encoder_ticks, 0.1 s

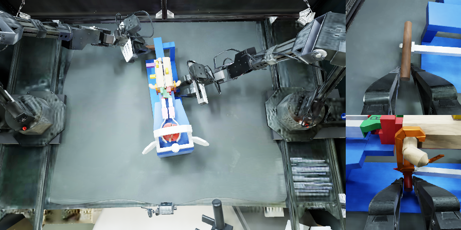R joints -27 18 48 132 50 -161, 79 -31 61, -18 91 -38, 98 20 0, 12. L joints 44 19 33 -109 25 127, 271 66 43, 17 -78 -61, -96 -27 7, 14. Camera -198 -18 812, 25 -1 -97, -2 -100 1
1736,2247,2592,3547,2618,221,12,2552,2260,2428,804,2333,3492,14

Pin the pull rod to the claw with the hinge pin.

1736,2250,2589,3545,2615,221,0,2551,2261,2427,810,2332,3491,0
